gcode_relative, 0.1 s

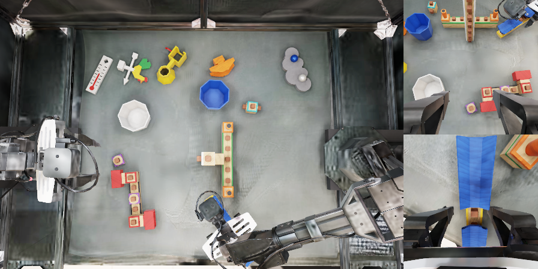R -206 -71 34, -1 2 -100, 58 -82 -3, 55. L -6 236 270, 0 -58 -82, -100 0 0, 55. Camera -8 10 864, 10 -1 -100, 1 -100 1

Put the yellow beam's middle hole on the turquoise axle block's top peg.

T1 G91 G1 X0.0 Y0.1 Z-1.2 A0.0 B0.0 C0.0 S17.2
T2 G91 G1 X0.0 Y0.0 Z0.0 A0.0 B0.0 C0.0 S55.2
